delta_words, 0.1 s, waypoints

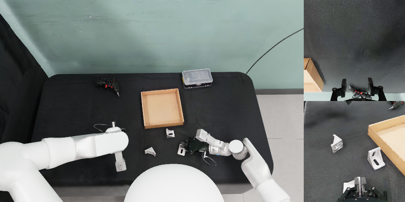R 145 1142 388, -85 47 25, 28 1 96, 6. L -170 1090 437, -10 87 48, -98 0 -22, 46. Camera 1186, 0 88 48, 100 1 0

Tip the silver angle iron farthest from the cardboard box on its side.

R left 3 up 5 tipaway 1 ccw 2 tipright 5 close 6 L left 13 up 2 away 6 cw 3 open 1
